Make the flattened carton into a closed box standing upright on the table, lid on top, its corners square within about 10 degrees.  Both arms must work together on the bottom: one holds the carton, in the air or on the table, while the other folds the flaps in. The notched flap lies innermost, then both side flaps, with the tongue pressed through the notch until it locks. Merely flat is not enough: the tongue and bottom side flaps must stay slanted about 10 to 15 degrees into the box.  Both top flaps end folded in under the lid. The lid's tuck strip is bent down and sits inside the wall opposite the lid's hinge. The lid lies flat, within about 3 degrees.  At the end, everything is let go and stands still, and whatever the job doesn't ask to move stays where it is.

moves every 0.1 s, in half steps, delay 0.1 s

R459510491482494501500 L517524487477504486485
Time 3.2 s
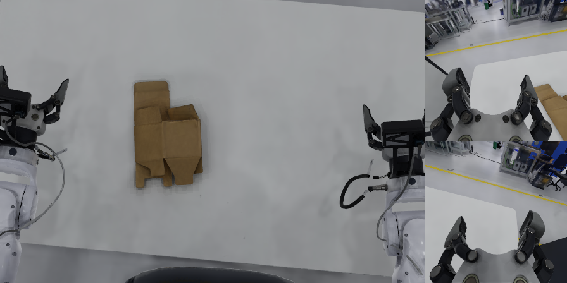C581 R585753312499510599598481503109e586731171 L419750323513513598597519484109e404728183

R420520482464488503500 L534546471454508471485
R396516475460484503500 L540548465448510468474
R400516475462486503500 L538546465450510468482
R398516477462486503500 L538546465450510468474
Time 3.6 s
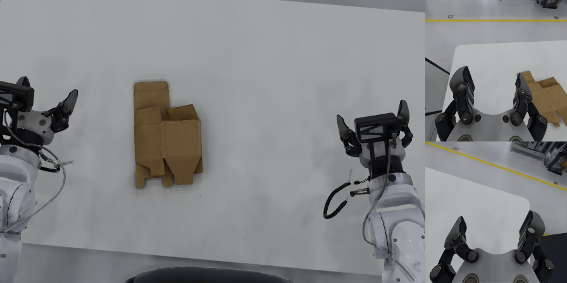C581 R570759308491535593598485515109e586731171 L426761317524540589597492477085e404728183

R400514479462484505500 L538546467450510470482
R396510481462484505500 L538546469448510470474
R399510483462486503500 L536550469448510468482
R397510483462486505500 L536550469448508468474
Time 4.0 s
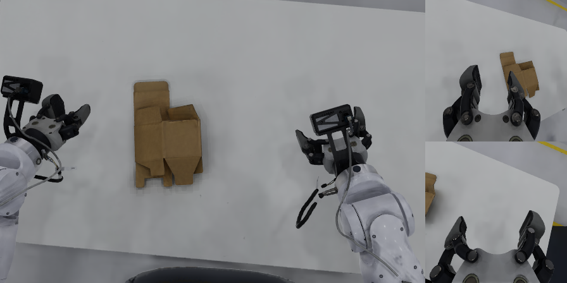C581 R550764302482561577596493528109e584734179 L434771310543562566589460479053e403729189

R397510483462486505500 L536554465446508468482
R399512483462486505500 L536552465446510468474
R397514483460486505500 L534554466446510468483
R399514483460486505500 L538558469446508468475
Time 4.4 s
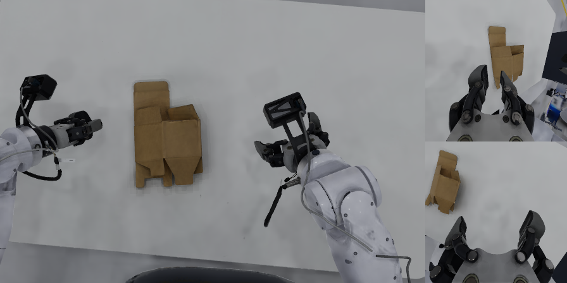C581 R530769296474580554593506537109e577737193 L443781302563569536575435494022e404730201

R399512483462484505500e465494593 L540562471446508468483
R399514483460486505500e477482598 L539560481469504482493e506492554
R403516483460486501500 L532558494492500497500e500494522
R403516483462484501500 L516536493
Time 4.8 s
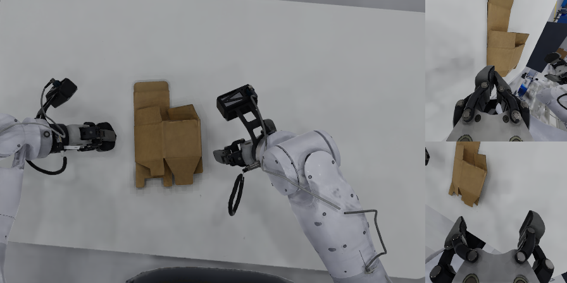C581 R509773291466591524588522541109e570735212 L451793298575564514563423511000e406729213

R413518484462482499500 L506510498
R417518486462486499500e465444601
R419518488464486501500
R442528496480492499500 Le482490505
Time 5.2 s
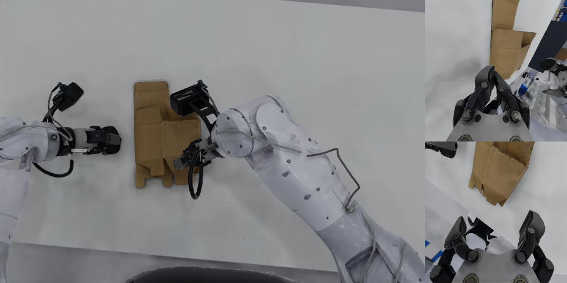C581 R491777285464593493583536543109e567726232 L452796297575565513564424511000e406729214

R460536499 Le480488505
R480526499e495488514
R492510499e509488513
R504502504
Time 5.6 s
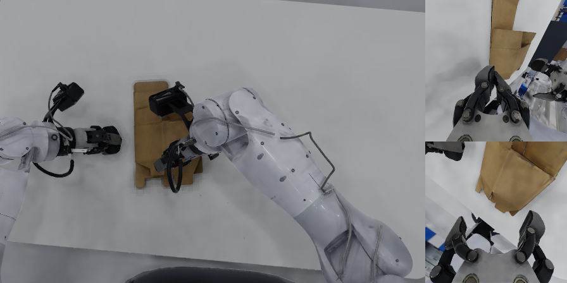C581 R483782284463592486582539542109e560723237 L452796297575565513564424511000e404728214

R504500504
hold
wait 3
R511530509500510500500 L512518503
R517560519500518500500 L523536506
